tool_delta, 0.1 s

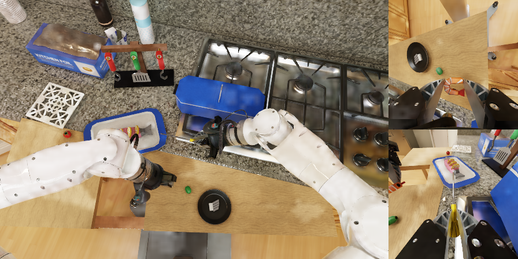R 9 790 298, -73 67 13, 18 0 98, 11. L -90 785 151, 34 94 -5, -93 34 15, 38. Camera 849, 0 92 40, 100 0 0

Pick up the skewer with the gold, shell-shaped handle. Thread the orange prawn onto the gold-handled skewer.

R501500500500500500489 L484510493510488489488
